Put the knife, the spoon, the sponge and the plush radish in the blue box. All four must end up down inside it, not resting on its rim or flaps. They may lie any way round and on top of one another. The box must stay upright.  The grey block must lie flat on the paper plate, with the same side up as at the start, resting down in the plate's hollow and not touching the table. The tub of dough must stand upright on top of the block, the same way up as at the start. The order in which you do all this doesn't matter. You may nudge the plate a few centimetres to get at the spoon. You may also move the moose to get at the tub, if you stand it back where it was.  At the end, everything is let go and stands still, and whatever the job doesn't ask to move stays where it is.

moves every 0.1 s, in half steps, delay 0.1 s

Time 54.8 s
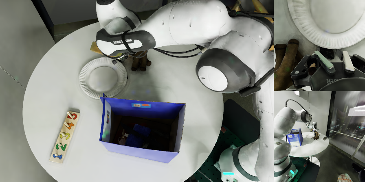C563 R477697399502600502406501535061e559587323

hold
hold
hold
hold
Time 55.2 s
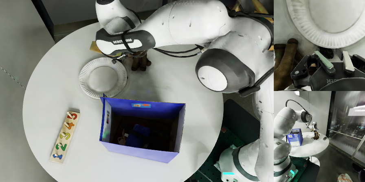C563 R477697399502600502406501535061e559588323

hold
hold
hold
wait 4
R501500497500500500460
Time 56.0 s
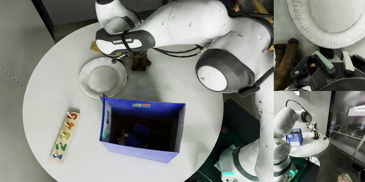C563 R477697399502600501406502535061e559588323

R499500498500500500460
R499500498500500500460
R500500500500500500460
R502500499500500500460
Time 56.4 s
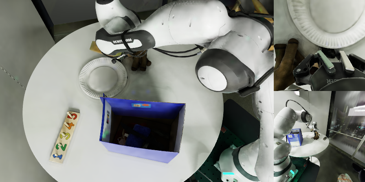C563 R477697399502600501406502535047e559588323

R502500499500500500460
R521496498501508502460
R542492495501516502490
R553472494501520502490
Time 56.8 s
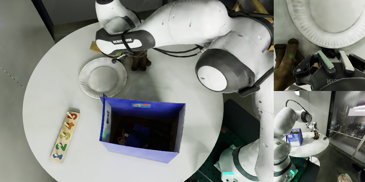C563 R477697399503600501407502537047e560587323

R558452491501518502490
R540434482500512504490
R525424470500506504490
R499416436497496504490
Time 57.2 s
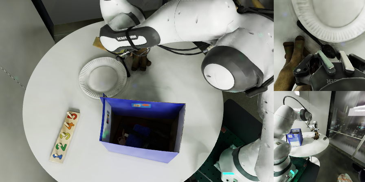C563 R483692400503600503410502544047e562583321

R480412405496488500490
R473400373494476501490
R478390355493466499490
R504378353493456499490
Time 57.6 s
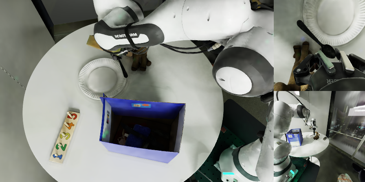C563 R478680389503600502408503538047e565576315

R530370358494450501490
R551368363492446502490
R562370364491444504490
R562376358489442505490
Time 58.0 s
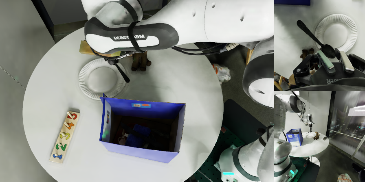C563 R477661370504600500401504516047e572566305

R559382353489442505490
R555390346490440507490
R552398343490440507490
R553410336491440509490
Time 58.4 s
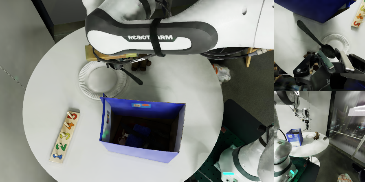C563 R483642350504600496401504488047e583557293

R552420334491440509490
R554442329490438512490
R552460325490438512490
R551490328493440512490
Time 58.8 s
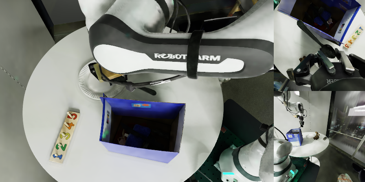C563 R488629325503600493409500459047e595552281

R548514331493442512490
R543530361495450512490
R535538394495460513490
R520530441495474513490
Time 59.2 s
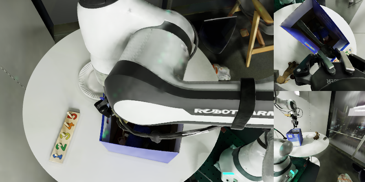C563 R493629301503599490423496436047e605551272

R510522475497484513490
R504512494497492513490
R498506501498494510490
R497502499498496510490
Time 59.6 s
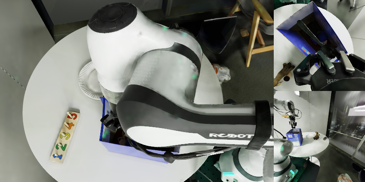C563 R495632295503599490428495431047e609551269

R497502499498496510490
R500502500497498508490
hold
hold
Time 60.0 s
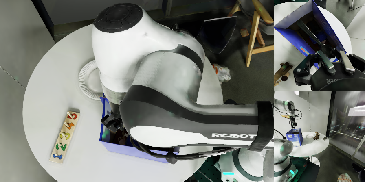C563 R495632295500599489429492430047e610551269

hold
hold
hold
hold
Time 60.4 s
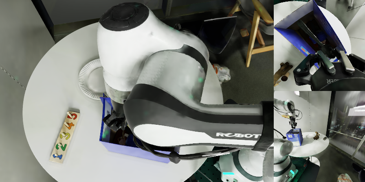C563 R496632295499599489429491430047e611551268

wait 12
R498498501
R498496501
R496496502
R498496501
hold
hold
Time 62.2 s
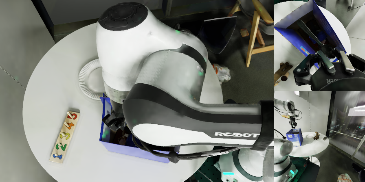C563 R495632295498599489430491430047e610551268

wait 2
R500522500
R500542500
R500574500502498499490
R502600499
R504618500
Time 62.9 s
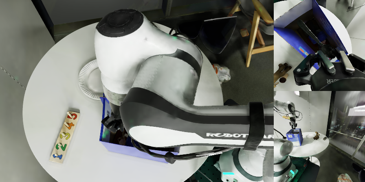C563 R494637295499599488430491430047e609551269

R507624501
R508622503
R510620502
R509616500
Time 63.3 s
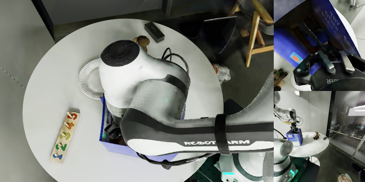C563 R494655295500599488429492430047e604551272

R509614500
R507596501
R507578501
R507548501
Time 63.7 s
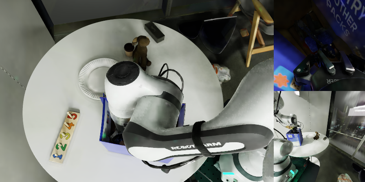C563 R494670295500599488429492430047e598552275

R508526503
R508510503
R508504503504496503490
R509502505504496503490
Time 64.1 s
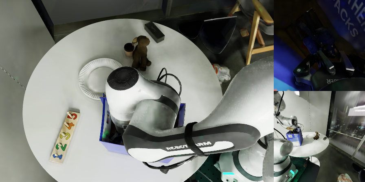C563 R494675295500599488429491430047e595552276

R509502505504496503490
R511502504
R510502502
R510500502
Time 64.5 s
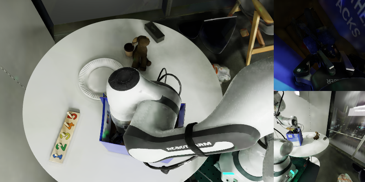C563 R494675295499599488430491429047e596552276

R507498501
R505496502
hold
hold
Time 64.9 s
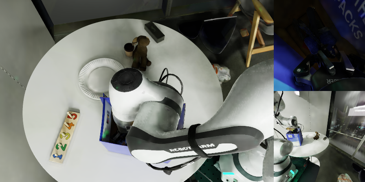C563 R495675295499599489430491429047e597552276

hold
hold
hold
R497500499500500500514
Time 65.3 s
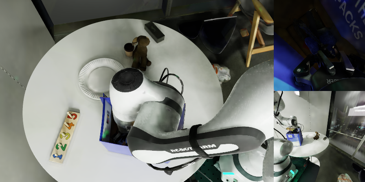C563 R495675295499599489430491429046e597552275

R497500499500500500510
R497500499500500500510
R497500499500500500505
hold
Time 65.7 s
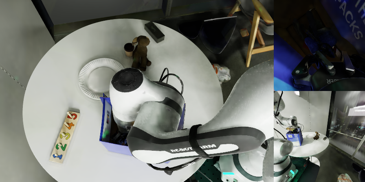C563 R495675295499599489430492429057e597552275

hold
hold
hold
R497474499
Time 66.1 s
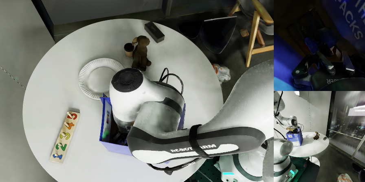C563 R495675295499599489430492429057e597552275

R497448499
R499406498
R504372498
R506350499
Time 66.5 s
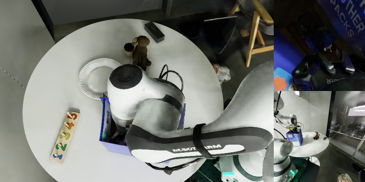C563 R494668295498599490431491428057e600551274

R509342500
R511352499
R509362500496504497500
R511392513496506496500
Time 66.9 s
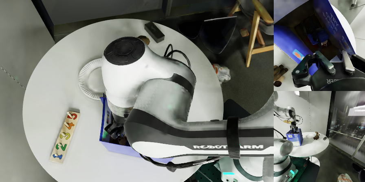C563 R494646295497600491432492428057e608551269

R512416525497506495500
R521442570497508495500
R531456608499510494500
R540470645499510494500
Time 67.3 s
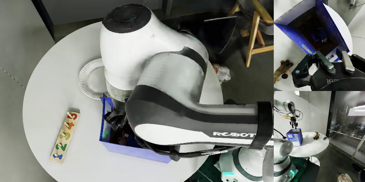C563 R496633300497600492430492429057e611551268

R546480665499508494500
R544494675497506495500
R542504676497506495500
R537514676497504495500
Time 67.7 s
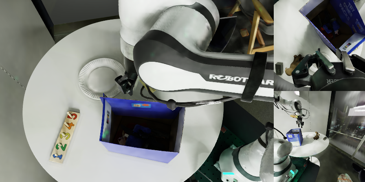C563 R503629325497600494426494433057e610551271

R535520675497504495500
R533524675497504495500
R530526679498504496500
R528532683499504498500
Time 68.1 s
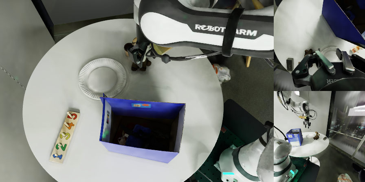C563 R511632351498600495423496436057e604551279

R525534686499506498500
R525542686
R523546687499504498500
R520556686502504499500
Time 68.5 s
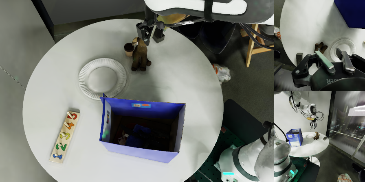C563 R517636377499600496420496440057e597553290

R519564687502504499500
R519576683502504499500
R516584682501504497500
R514594678501504497500
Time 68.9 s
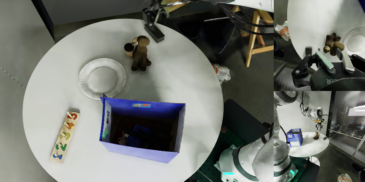C563 R523644403499600498418498443057e589559304

R511604675502504499500
R506616662502504499500
R502626648
R495618612501502502500
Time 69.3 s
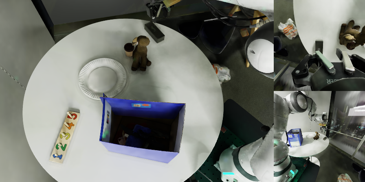C563 R528658426501600500416501445057e581570320

R489608581
R485572547
R484538526
R485512514
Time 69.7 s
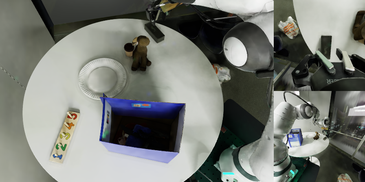C563 R529673437503600501416503446057e577580330

R487502511
R490504507
R496510504
R501512502
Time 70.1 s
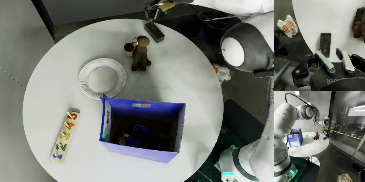C563 R527672438501600501416501446057e577581331

R502510499
R502504499
hold
R501496497
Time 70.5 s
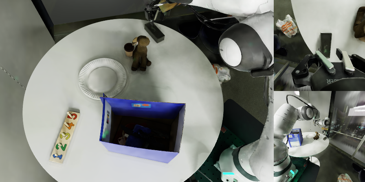C563 R527674439500600501416501446057e576582332

R503496496
R502498495
R503498496
hold
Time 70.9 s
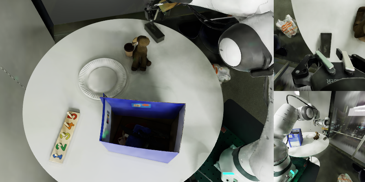C563 R527674439500600500416501446057e576582332

hold
hold
R496518502500500500519
R495536507500500500519
R492560511500500500517
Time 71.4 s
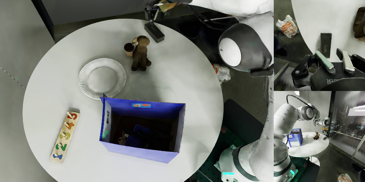C563 R527674438501600500416500446063e576583332

R489578514501500502508
R489588519
R489592519
R490582516
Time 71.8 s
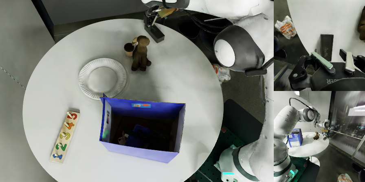C563 R527684438501600498416500446076e575586334

R491570513
R492544511
R491524509
R491510509
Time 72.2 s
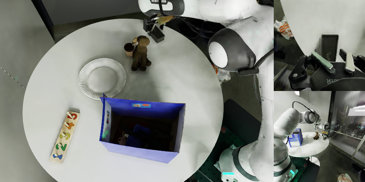C563 R527694439502600498416500446076e574590336

R490504507
R490502507
R493504504
R496504502
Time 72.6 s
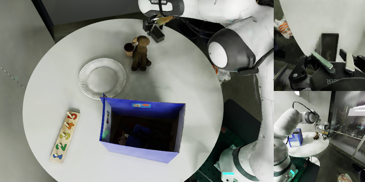C563 R526694440501600500416500446076e574591337

R500506500
R501506497
R503504496
hold
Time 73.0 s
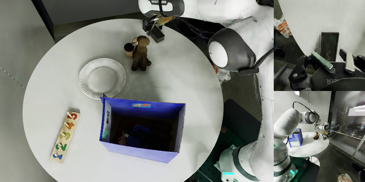C563 R526694440500600500416500446076e574591337

hold
hold
hold
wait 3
R500496500499500498460
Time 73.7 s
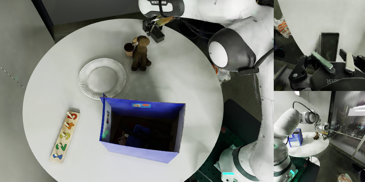C563 R526695440500600500416500446076e574591337

R500496500499500498460
R500496500499500498460
R500498500499500498460
R500496500499500498460
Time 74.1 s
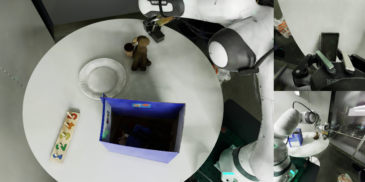C563 R526695440500600500416500446052e574591337

R502498499499500498460
R502476499499500498460
R502456499499500498460
R483438497500500500490
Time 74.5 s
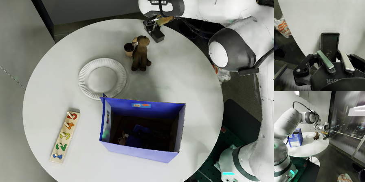C563 R526694440500600500416500446049e574590337

R466430494503500501490
R421428490505500502490
R386432485507500505490
R355438478509502505490
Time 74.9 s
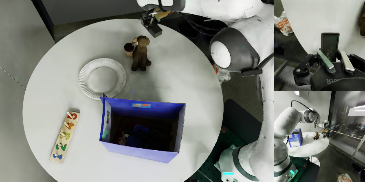C563 R519684440497600502417499444049e573588335

R341444476510502506490
R341454467509504505490
R344464463510504502490
R355480442506504499490
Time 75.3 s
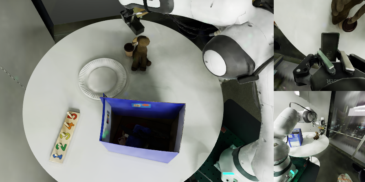C563 R495673434492599507418498443049e567589331

R366490423504504498490
R388506395500504496490
R408516376498504492490
R436528357496504491490
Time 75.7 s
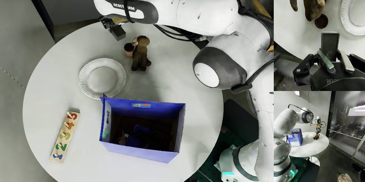C563 R474670420492599508419498441049e560590326

R459538344493504490490
R481542335493504490490
R494544334494504492490
R503548338495504494490
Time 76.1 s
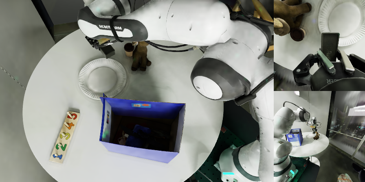C563 R463675397496600504420499441049e556586318

R507550343495504494490
R512550376497504495490
R514550406500504496490
R517534449502506499490
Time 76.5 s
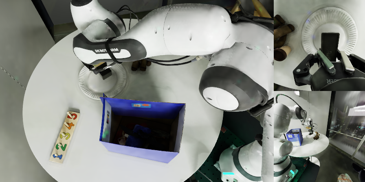C563 R461683374500600499420499440049e556581311

R518520478502506499490
R516506497504506500490
R513498503504506500490
R511496504505506502490
